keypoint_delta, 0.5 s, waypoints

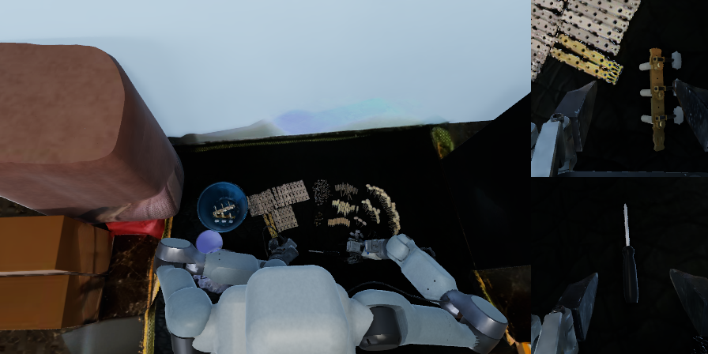R 335 1455 174, -56 83 7, 12 0 99, 60. L 78 1440 203, 11 88 47, 69 27 -67, 60. Camera 1551, 1 94 33, 100 -1 0

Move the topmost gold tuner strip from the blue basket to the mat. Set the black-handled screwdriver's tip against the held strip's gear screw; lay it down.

done
